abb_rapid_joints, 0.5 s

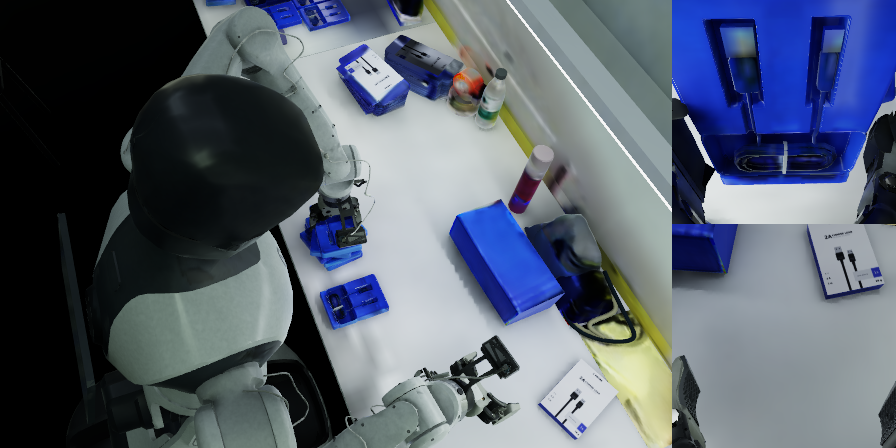R joints -89 -74 91 -127 -75 1 64, 458 -250 219, 82 10 -57, 14 -99 2, 120. L joints -20 -43 53 -109 34 -25 -38, 321 267 83, -1 0 -100, -99 11 1, 103. Camera 56 -435 1348, 18 47 -86, 94 -35 0
T_ROB_R: MoveAbsJ [-88.9,-74.3,91.5,-127.4,-74.6,0.8,64.2], vmax, fine, tool0;
T_ROB_R: g_MoveTo 120.2;
T_ROB_L: MoveAbsJ [-20.5,-43.2,52.8,-109.1,34.2,-24.8,-38.2], vmax, fine, tool0;
T_ROB_L: g_MoveTo 103.4;

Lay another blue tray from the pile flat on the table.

T_ROB_L: MoveAbsJ [-10.8,-59.4,36.6,-96.4,-0.6,3.1,-53.1], vmax, fine, tool0;
T_ROB_L: g_MoveTo 91.6;
